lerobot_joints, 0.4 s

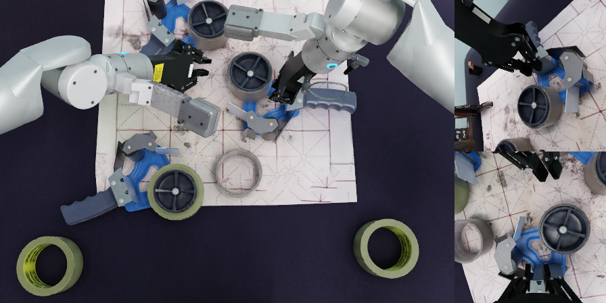R joints 71 36 -80 -87 27 60 57, 425 -71 97, -5 32 -95, 96 -24 -13, 16. L joints -93 45 122 -99 -26 5 -14, 470 57 94, 36 -61 -70, -77 23 -59, 14. Camera 165 2 828, 20 2 -98, 1 -100 -1
{"right_j1.pos": 71.0, "right_j2.pos": 36.2, "right_j3.pos": -79.5, "right_j4.pos": -87.2, "right_j5.pos": 27.2, "right_j6.pos": 60.4, "right_j7.pos": 57.0, "right_grip.pos": 22, "left_j1.pos": -92.8, "left_j2.pos": 45.0, "left_j3.pos": 121.7, "left_j4.pos": -99.3, "left_j5.pos": -25.9, "left_j6.pos": 4.6, "left_j7.pos": -14.0, "left_grip.pos": 19}

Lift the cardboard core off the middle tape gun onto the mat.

{"right_j1.pos": 73.3, "right_j2.pos": 34.4, "right_j3.pos": -81.5, "right_j4.pos": -81.0, "right_j5.pos": 31.3, "right_j6.pos": 62.0, "right_j7.pos": 53.3, "right_grip.pos": 20, "left_j1.pos": -89.0, "left_j2.pos": 39.3, "left_j3.pos": 118.9, "left_j4.pos": -93.2, "left_j5.pos": -21.3, "left_j6.pos": 5.2, "left_j7.pos": -13.0, "left_grip.pos": 20}
